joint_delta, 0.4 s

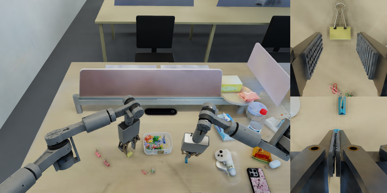R joints -40 70 52 -104 44 105 77, 470 -208 82, 29 -3 -96, -18 -98 -3, 1. L joints 7 102 -34 -41 -66 91 -102, 525 69 54, 2 3 -100, 66 -75 -1, 41. Camera -91 15 918, 76 -2 -65, -2 -100 1

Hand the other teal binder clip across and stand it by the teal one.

R481493494535500470465499 L494494518496477491496502
